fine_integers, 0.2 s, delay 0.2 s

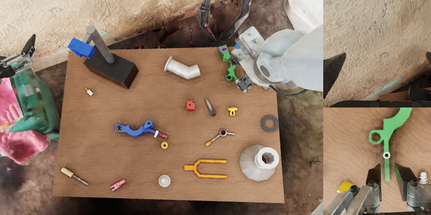R 439 -329 129, 15 12 -98, 61 -79 0, 20. L 481 209 383, 95 -15 -28, -15 -99 -1, 101. Camera 147 -199 967, 26 11 -96, 3 -99 -11
43858,-32858,12857,-29016,-9899,-2804,1953,48122,20925,38327,24335,-1945,18334,10140

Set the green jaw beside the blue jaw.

43998,-32719,11726,-29009,-9923,-2790,1820,48120,20933,38327,24339,-1942,18339,10140
